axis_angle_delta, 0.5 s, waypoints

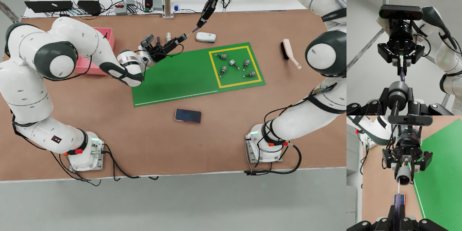R 444 -127 430, -43 48 -77, 84 -10 -54, 10. L 424 -46 365, 13 -83 54, -83 21 52, 30. Camera -174 26 1018, 31 -2 -95, -4 -100 1

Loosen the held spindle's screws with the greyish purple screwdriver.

right position: 0.2 0.1 -0.3; rotation: 0.23 -0.73 -0.64 0.2; gripper: 0.0
left position: 0.0 0.0 0.0; gripper: 0.0
